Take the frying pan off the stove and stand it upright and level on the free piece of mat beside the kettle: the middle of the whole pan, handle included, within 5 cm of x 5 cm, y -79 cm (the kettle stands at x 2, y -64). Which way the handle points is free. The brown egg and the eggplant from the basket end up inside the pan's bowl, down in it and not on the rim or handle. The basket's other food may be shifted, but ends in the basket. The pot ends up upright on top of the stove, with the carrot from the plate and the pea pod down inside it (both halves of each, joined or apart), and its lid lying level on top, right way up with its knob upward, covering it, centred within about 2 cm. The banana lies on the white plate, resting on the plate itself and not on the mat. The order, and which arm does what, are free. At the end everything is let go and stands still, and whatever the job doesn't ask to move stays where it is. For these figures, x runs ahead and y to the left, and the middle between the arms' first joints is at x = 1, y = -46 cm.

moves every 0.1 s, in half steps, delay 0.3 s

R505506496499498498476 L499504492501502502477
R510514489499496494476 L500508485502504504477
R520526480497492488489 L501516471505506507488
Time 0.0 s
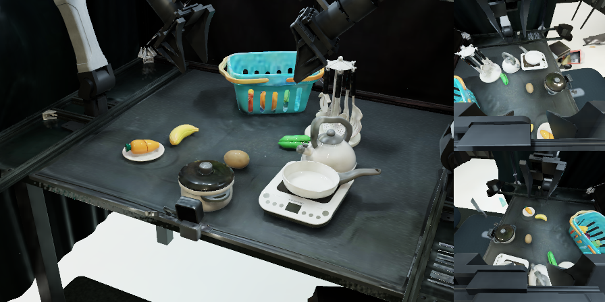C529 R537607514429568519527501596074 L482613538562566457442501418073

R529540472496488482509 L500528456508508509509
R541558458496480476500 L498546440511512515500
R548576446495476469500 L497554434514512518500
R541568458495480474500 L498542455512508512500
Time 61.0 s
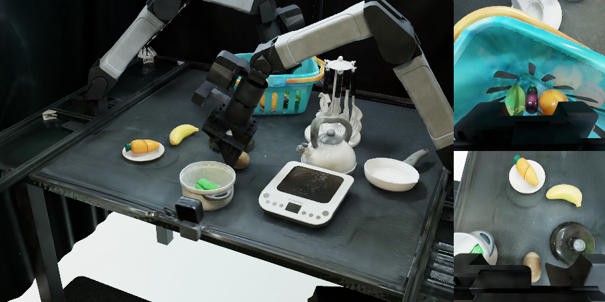C529 R504661519462592513532500595070 L535660608531592476419512443030

L496524502501500506500
L498518501
L501508502
L501494502
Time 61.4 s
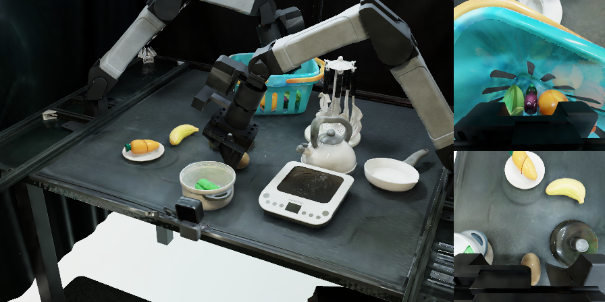C529 R505664520464592512532500595070 L534662607529593476419511443030

L503490501
L503490501
L503490501
L503490501
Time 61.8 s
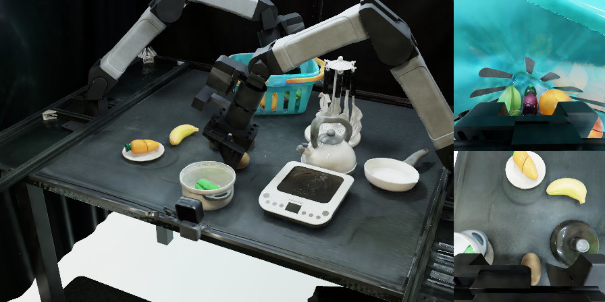C529 R505664520464593512532500595070 L534665608527593476419509443030

L503490501
L503490501
L504490500
L504490500
L504490500
L504492500
L504492500
L504492500
L504492500
L502494499
hold
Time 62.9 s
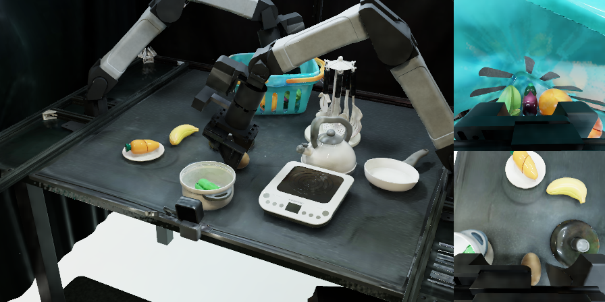C529 R505664520464593512532500595070 L534665608527593476419509443030

hold
hold
R498498501500500500460 L500496500499500498470
R498498501500500500460 L500498500499500498470
R498498501500500500460 L499498498499500498479
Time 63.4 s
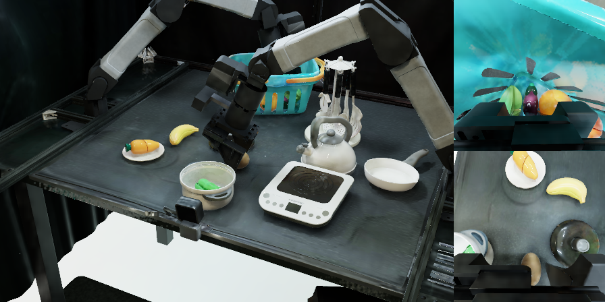C529 R505664520464593512532500595070 L534664608527593477419509443030

R498498501500500500463 L499498498500500500480
R498498501500500500465 L497498499500500500480
R498498501500500500465
R498498501500500500465
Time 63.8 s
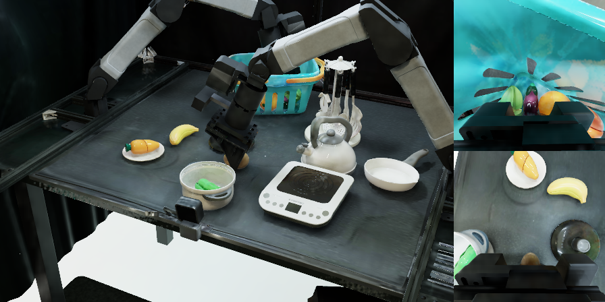C529 R505664519464593511532501595036 L534664608528593477419510443021

hold
hold
hold
hold
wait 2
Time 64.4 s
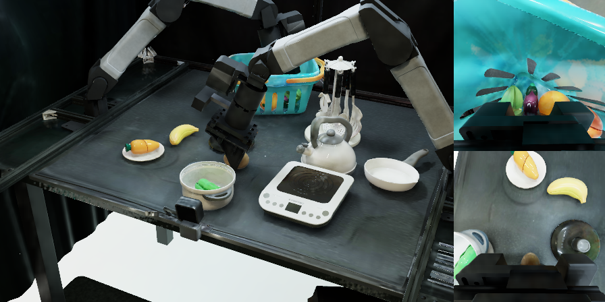C529 R505664519464593511532501595036 L534664608528593477419510443021

hold
R496498502
hold
hold
